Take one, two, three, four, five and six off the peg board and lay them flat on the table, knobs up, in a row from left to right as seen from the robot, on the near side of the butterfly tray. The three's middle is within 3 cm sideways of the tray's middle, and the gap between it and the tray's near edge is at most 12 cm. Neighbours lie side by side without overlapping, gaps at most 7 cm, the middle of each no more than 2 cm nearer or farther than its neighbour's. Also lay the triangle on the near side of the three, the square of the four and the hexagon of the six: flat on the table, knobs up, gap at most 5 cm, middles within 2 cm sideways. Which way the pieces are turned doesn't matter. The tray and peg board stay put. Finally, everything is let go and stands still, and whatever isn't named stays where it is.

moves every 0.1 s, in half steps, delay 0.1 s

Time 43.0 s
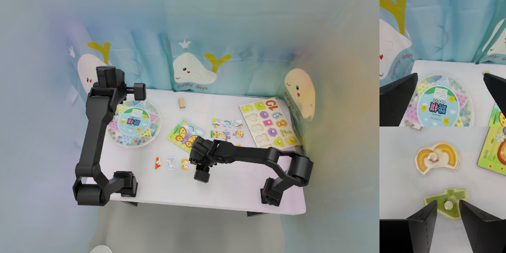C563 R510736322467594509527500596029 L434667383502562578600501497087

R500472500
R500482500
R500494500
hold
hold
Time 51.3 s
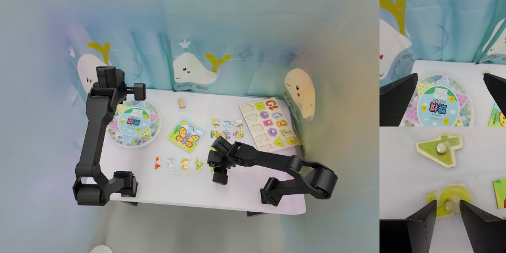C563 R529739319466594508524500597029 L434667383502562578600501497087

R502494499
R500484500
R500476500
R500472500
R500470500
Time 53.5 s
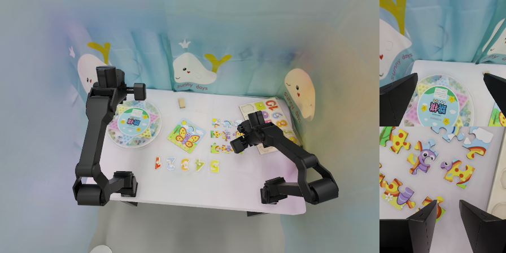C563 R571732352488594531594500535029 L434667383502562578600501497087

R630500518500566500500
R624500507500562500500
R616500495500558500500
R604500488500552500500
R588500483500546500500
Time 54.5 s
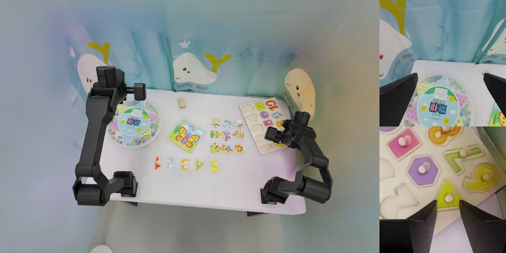C563 R612732350513594531593500463029 L434667383502562578600501497087

hold
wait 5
R503508505
R504516509
R504520509
R504520507
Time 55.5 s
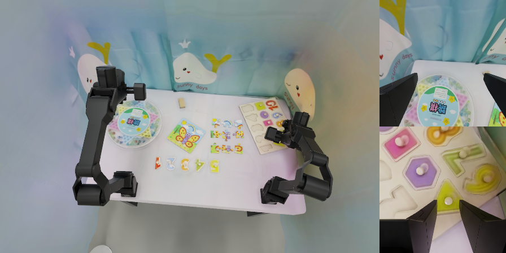C563 R613734351513594532593500463029 L434667383502562578600501497087

R504518504
R502512504
R500510500
R497508499
R500506500500500500471
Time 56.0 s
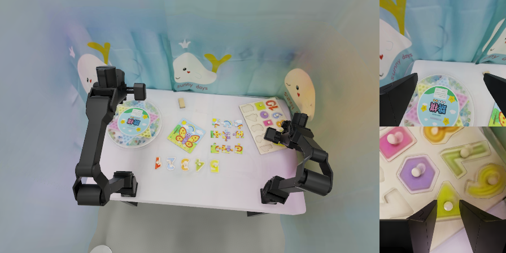C563 R613738352513594532593500462029 L434667383502562578600501497087

R500502500500500500471
R500500500500500500486
R500500500500500500492
R500500500500500500492
R500500500500500500492
R499490498
R499480498
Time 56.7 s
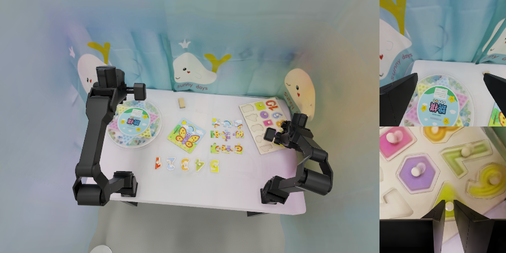C563 R613738351513594531593500462008 L434667383502562578600501497087

R501472502
R501470502
R500470500
R500482500
R500492500
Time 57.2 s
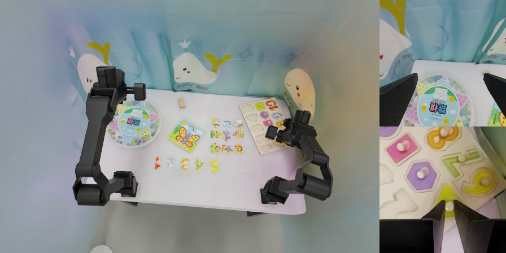C563 R613731351513594531593500462008 L434667383502562578600501497087

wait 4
R496500504500498500492
R485500510500492500492
R471498519500486500492
R455496527500480500492
R437498531500474500492
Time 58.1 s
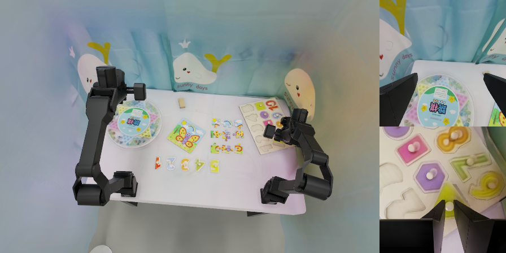C563 R609731354511594532595500468008 L434667383502562578600501497087

R420498533500466500492
R407498533500462500492
R391496532502458499492
R376498524502454499492
R364498514500450500492
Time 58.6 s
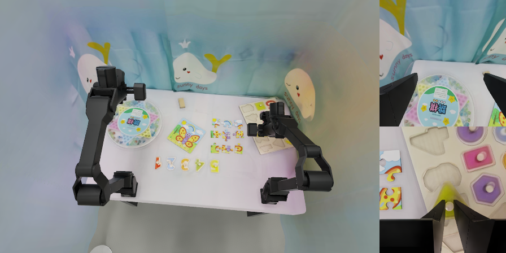C563 R583731362499594534600500504008 L434667383502562578600501497087

R356498503500448500492
R349498488501446502492
R343498471500444500492
R341500454500442500492
R344500439500444500492
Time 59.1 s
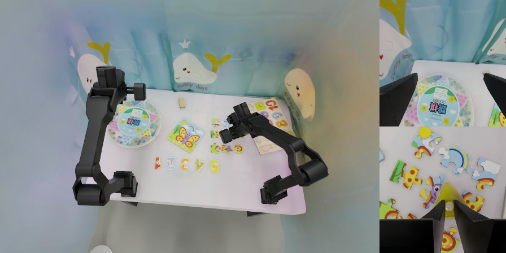C563 R549731359484594530589500545008 L434667383502562578600501497087

R351500422500444500492
R360500409501446502492
R372502396501446502492
R385504390500448500492
R399502387500452500492
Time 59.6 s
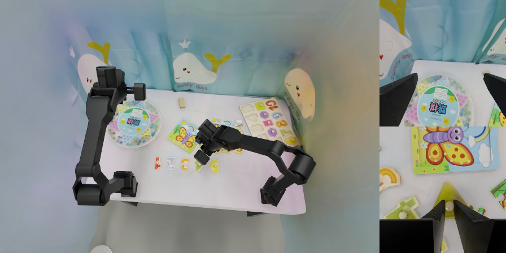C563 R512732334471594518554500584008 L434667383502562578600501497087

R414502386500456500492
R431502389500460500492
R445502398501464502492
R460502411500470500492
R470502428500476500492
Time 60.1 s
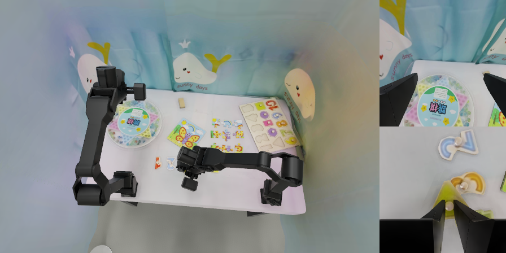C563 R496732310467594509526500597008 L434667383502562578600501497087

R478500446500482500492
R488502468500490500492
R496500487
hold
hold
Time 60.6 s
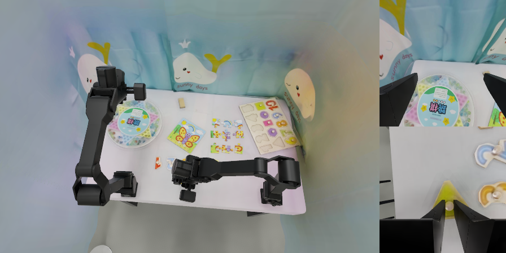C563 R493733301466594505515500599008 L434667383502562578600501497087

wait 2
R498510501
R500520500
R500518500
R503516501
R500516500
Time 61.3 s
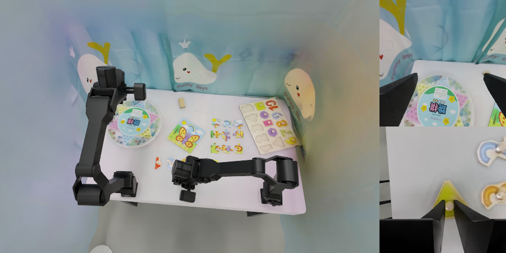C563 R493735301466594505515500599008 L434667383502562578600501497087

R500516500
R502512499
R500510500
R500506500500500500520
R500504500500500500520
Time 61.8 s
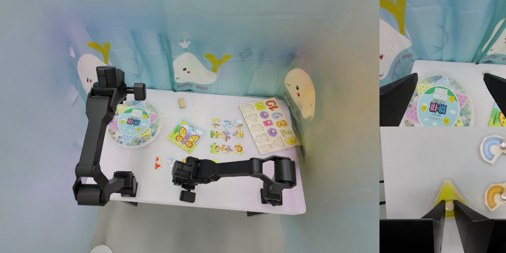C563 R493738301466594505515500599009 L434667383502562578600501497087

R500502500500500500518
hold
R500492500
R500484500
R500476500
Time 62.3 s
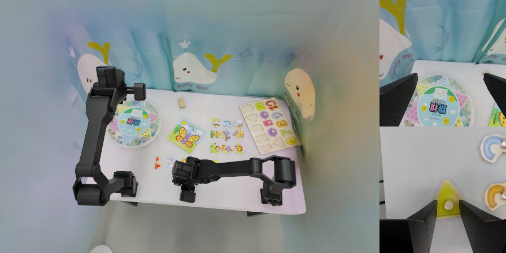C563 R493738301466594505515500599028 L434667383502562578600501497087

R500472500
R500470500
R499482498
R499494498
hold
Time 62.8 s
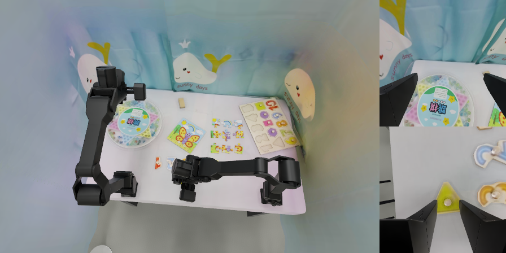C563 R493732301466594505515500599028 L434667383502562578600501497087

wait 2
R499500507
R501498529500508500500
R502498557500518500500
R505498585500526500500
R513496610500532500500
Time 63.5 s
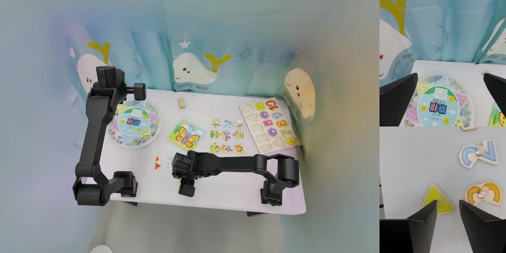C563 R493732311467594508525500597028 L434667383502562578600501497087

R525496635500538500500
R541498654500546500500
R558496665500550500500
R580498673500552500500
R601496675500556500500
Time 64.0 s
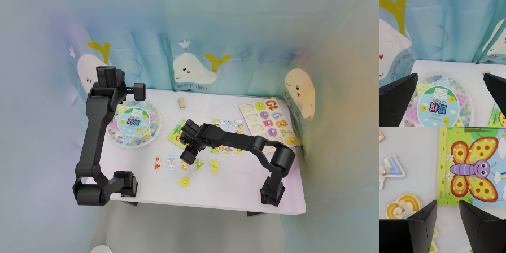C563 R503731345472594519557500582028 L434667383502562578600501497087

R629498673500558500500
R649498663500558500500
R666498648500558500500
R676500629500556500500
R686500608500554500500
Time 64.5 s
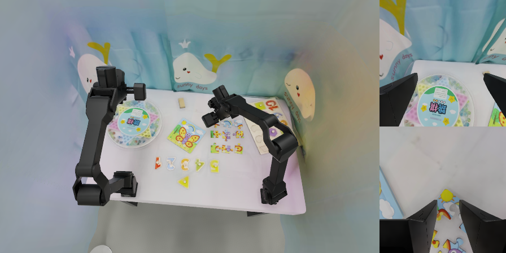C563 R542731388486594531592500540028 L434667383502562578600501497087

R687500588500552500500
R680502564500548500500
R666500546500542500500
R646502528500536500500
R620502516500530500500
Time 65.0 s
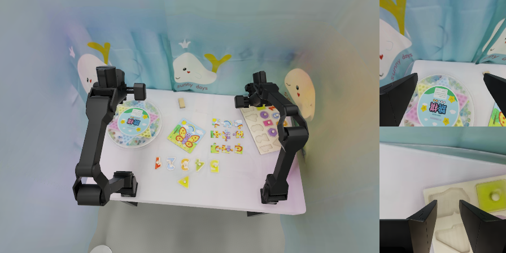C563 R586732403499594534600500501028 L434667383502562578600501497087

R587502508500522500500
R549500504500512500500
R519500502
hold
hold
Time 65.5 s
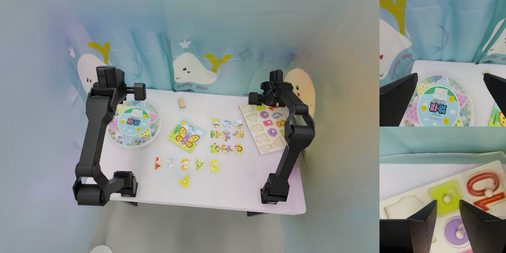C563 R597732404503594534600500491028 L434667383502562578600501497087

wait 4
R502510504
R502518508
R500522509
R499518507
R498516505
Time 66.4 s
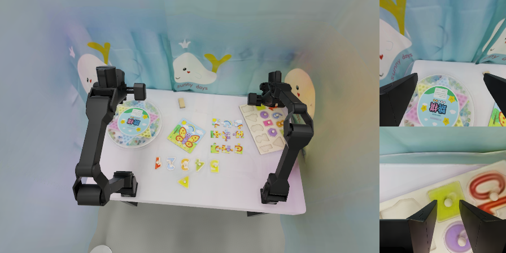C563 R598735405503594534600500491028 L434667383502562578600501497087

R499512503
R500510500
R500508500
R500506500500500500471
R500504500500500500471
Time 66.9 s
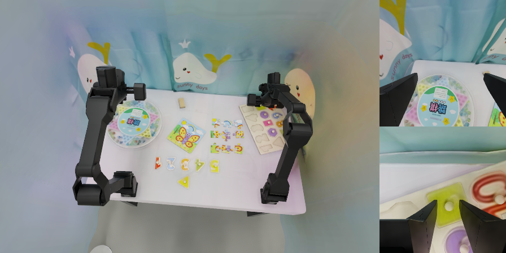C563 R597738406503594534600500491013 L434667383502562578600501497087

R500502500500500500486
R500502500500500500492
R499500498500500500492
R500502500500500500492
R499492498
R499480498
R500470500
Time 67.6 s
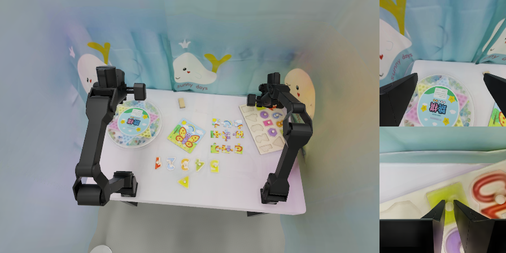C563 R597737406503594534600500491008 L434667383502562578600501497087

R500466500
R500468500
R500480500
R501492502
hold
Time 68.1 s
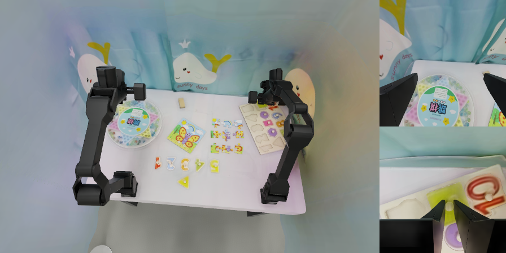C563 R597731406503594534600500491008 L434667383502562578600501497087

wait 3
R490498498
R466498495500494500492
R429498488500486500492
R397498478500478500492
R369496465498472501492
R348494451500468500492
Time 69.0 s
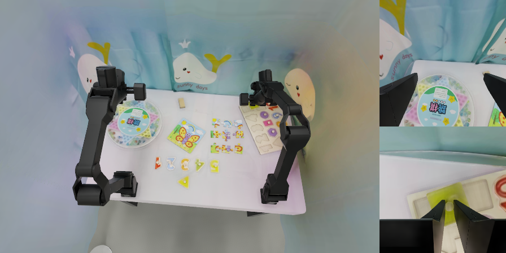C563 R578730402498594534600500505008 L434667383502562578600501497087

R333496429500462500492
R330498406500458500492
R331498386500456500492
R337500367500454500492
R351502351498452501492
